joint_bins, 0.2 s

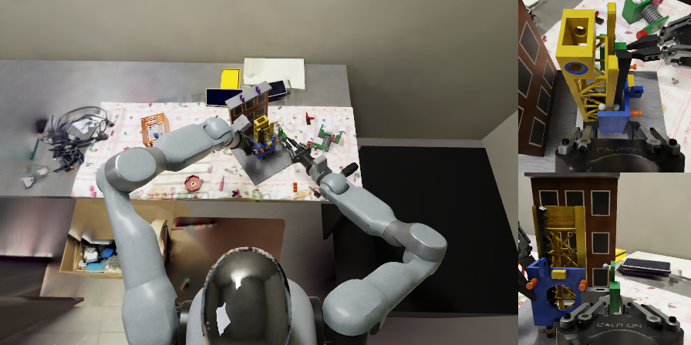R joints -8 39 -50 84 67 10 3, 676 -142 87, 83 50 -25, 51 -86 0, 15. L joints -47 -75 106 -71 -105 25 16, 636 -19 84, 26 -43 -86, -85 -52 0, 38. Camera -1 -19 1221, 43 -1 -90, -2 -100 0

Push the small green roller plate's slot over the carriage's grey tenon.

128 128 128 126 129 128 125 0 128 128 128 128 128 128 128 0
